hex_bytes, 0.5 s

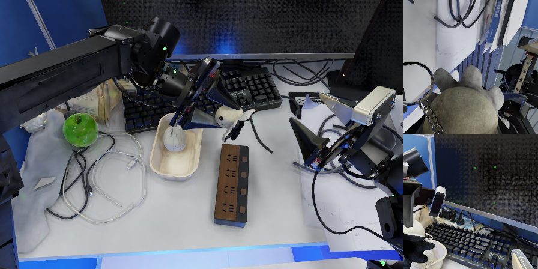R 195 375 337, -65 -12 75, 75 1 66, 87. L 47 410 356, 86 46 -22, 49 -87 8, 52. Camera 602, 0 80 60, 100 0 0

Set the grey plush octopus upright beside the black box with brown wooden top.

86CA2C66B5D57737D00007C17E591D8DA77BAD8DDA
